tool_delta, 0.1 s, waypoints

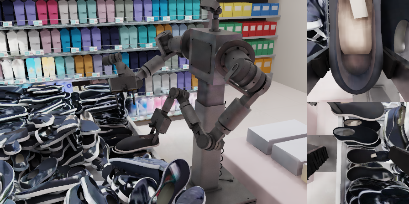R -166 666 1789, 16 88 -45, -94 0 -34, 96. L -11 810 1597, -41 90 -12, -29 0 96, 56. Camera 1068, 0 34 94, 100 0 0

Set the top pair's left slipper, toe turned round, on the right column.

R500500500501500501501 L501501499499501500459
